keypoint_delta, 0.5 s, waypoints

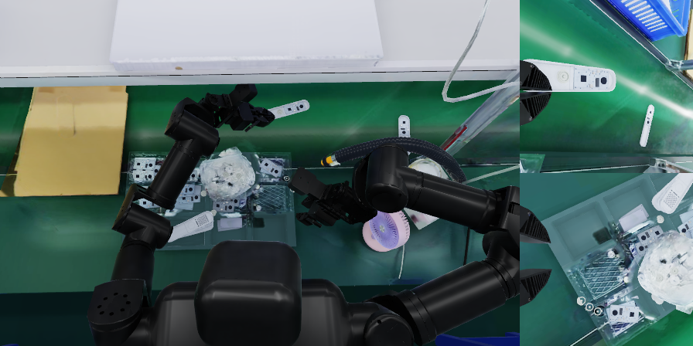R 123 989 278, -34 93 16, 45 1 89, 28. L 34 1045 585, 74 63 24, 30 1 -96, 1. Camera 1161, 1 93 36, 100 -1 0

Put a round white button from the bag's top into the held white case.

R500500500498500497502500505 L504604520497501506499501498
